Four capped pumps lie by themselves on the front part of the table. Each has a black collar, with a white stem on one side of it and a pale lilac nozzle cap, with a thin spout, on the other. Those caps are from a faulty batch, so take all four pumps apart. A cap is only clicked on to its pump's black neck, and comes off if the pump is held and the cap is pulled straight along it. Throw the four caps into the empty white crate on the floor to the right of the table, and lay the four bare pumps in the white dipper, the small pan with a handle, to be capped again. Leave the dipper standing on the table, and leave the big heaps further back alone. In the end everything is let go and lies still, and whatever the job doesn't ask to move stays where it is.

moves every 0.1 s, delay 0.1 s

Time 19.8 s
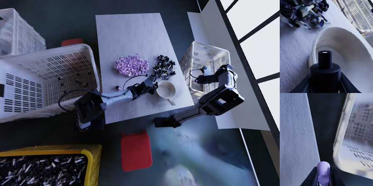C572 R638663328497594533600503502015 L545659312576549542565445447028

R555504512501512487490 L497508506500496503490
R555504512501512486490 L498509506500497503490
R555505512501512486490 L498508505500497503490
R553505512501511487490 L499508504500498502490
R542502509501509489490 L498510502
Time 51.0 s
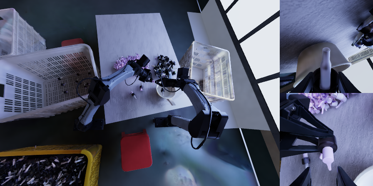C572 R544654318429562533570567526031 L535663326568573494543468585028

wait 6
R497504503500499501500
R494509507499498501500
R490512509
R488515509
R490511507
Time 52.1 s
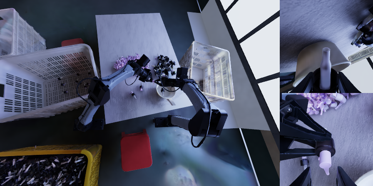C572 R543656320428562532570566527031 L535662326568573494543468585028

R493510506
R494510505
R495510503
R496509502
R498507502
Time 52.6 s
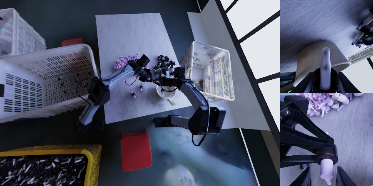C572 R541657321428562532569566528031 L535663326568573493543468585028

R498507501
R498507501
R498507501
R498506500498500501469
R499503500499500500469
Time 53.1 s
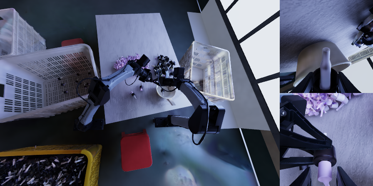C572 R540659322428562532569567526023 L535663326568573493543468585028

R499500500500500501486
R500500500500500501486
R500500500500500500486
L500499501
R500500499
R502498497 L497501503
R504497495 L495502505
R506496494 L494503506
R507494492 L493505506
R507493490 L492506506
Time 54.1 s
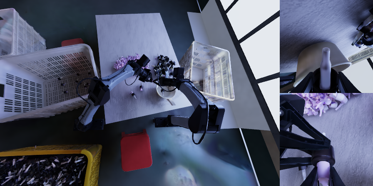C572 R540659322428562532569567527015 L535663326567574493543468585028

R507494491 L492506507
R506495492 L492506508
R505496493 L491508508
R505497494 L491508509
R505497494 L491508509
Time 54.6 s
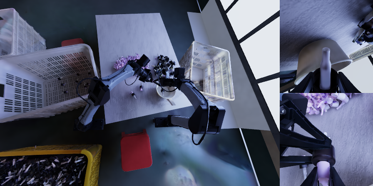C572 R541658321428561531569567528015 L535662325569572492544468584028

R505497494 L491508509
R504497494 L491508509
R503498496 L490508509501498502490
L495505504
L503501494
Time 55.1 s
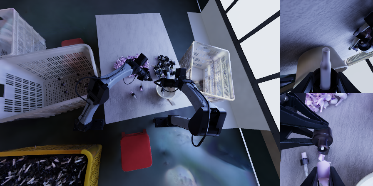C572 R542658319428562530569568525015 L531664329568574495541468585028

R499499503 L508498490
R499499504 L508496490
R500499504 L506496492
R500499504 L503497496
R500499503 L501497499
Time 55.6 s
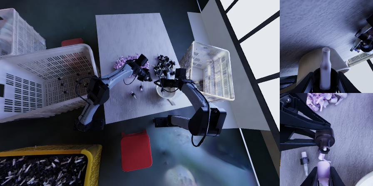C572 R542658319428562530569568525015 L532665328567574494543468584028

R500499503 L500497500
L500497500
L500497500
L500497500
L500497500
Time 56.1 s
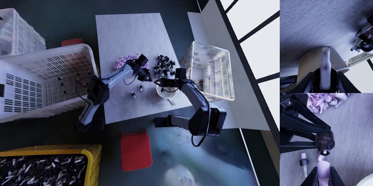C572 R543657319428562531569567526015 L532665328567574494543468584028

L500497500
L500497500
L500498500
hold
hold
hold
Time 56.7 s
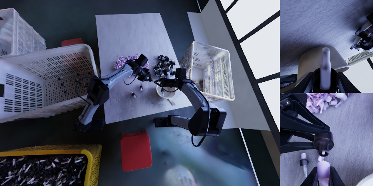C572 R543657319428562531569567526015 L532664328568573494543467584028

hold
R500491500500500499490
R500482500500500498490
R512477501499504496490
R524477500499509494490
R535485498498513493490
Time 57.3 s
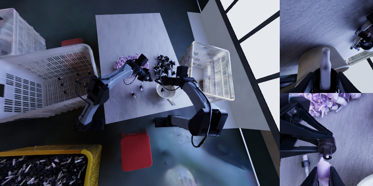C572 R544653321430563533571565526015 L532664328568573494543467584028

R542493498497516493490
R544500498496516493490 L506498502502501496490
R544503499496516493490 L513496503505502491490
R544503500497516492490 L523493504509503486490
R544503501498515492490 L531489505512505481490
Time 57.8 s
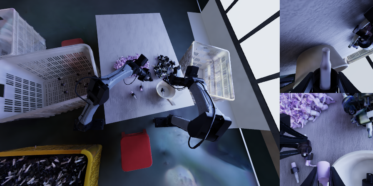C572 R561651323444570545580559508015 L534664328570571495542464583028

R544503502498515492490 L538484506515506478490
R544503503498515492490 L542481505516507475490
R544505503497515492490 L542480505516507475490
R545507504496514493490 L542482506516507475490
R546510504496514493490 L541486506516508475490
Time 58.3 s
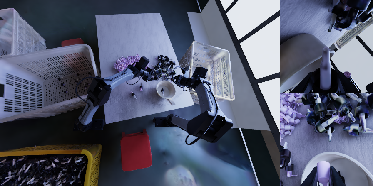C572 R578652325461575553586551491015 L545659330586552500536440572028

R546510505496514493490 L540497506515508477490
R545509504496514493490 L540507505514508479490
R546508505497513493490 L541508505514508479490
R547508506497513493490 L537502504514508480490
R547509506497513493490 L533496504514507481490
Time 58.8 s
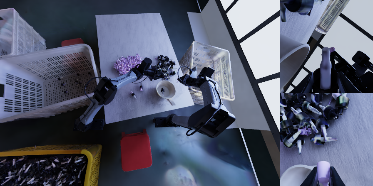C572 R595656327476581554587543474015 L559655333596527500523420556028

R547509506497513493490 L522497502510505486490
R547509505496513493490 L513502501506503491490
R548509505496512493490 L508510500503502496490
R548509505496512493490 L507514500
R547510504496512493490 L506516501
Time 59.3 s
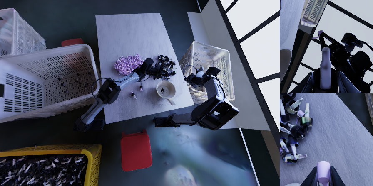C572 R612660330491585552585534460015 L564650334599514497514413546028

R547510503496512493490 L506519500
R547510503496511493490 L505519500
R548510503496511493490 L503514499
R548510503496511494490 L502504499
R548511503495511494490 L501494500
